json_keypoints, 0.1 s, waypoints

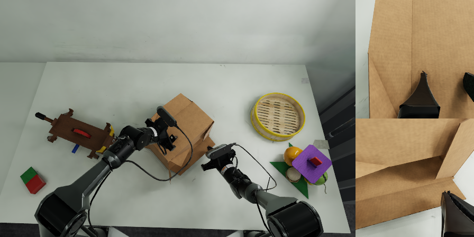R 337 -135 56, 74 39 -55, 46 -89 0, 0. L 369 29 157, 39 -42 -82, -74 -67 -1, 54. Camera 62 -21 943, 42 2 -91, 2 -100 -2
{"right": {"points": [248.2, -181.6, 122.3, 332.3, -126.2, 56.2, 341.5, -144.0, 56.1]}, "left": {"points": [321.9, 79.4, 255.7, 341.9, 4.3, 157.1, 396.4, 53.9, 157.9]}}

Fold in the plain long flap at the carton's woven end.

{"right": {"points": [241.2, -182.4, 116.6, 324.7, -128.7, 48.4, 333.8, -146.6, 48.5]}, "left": {"points": [320.6, 80.3, 247.5, 336.8, 7.4, 146.6, 391.4, 57.2, 146.5]}}
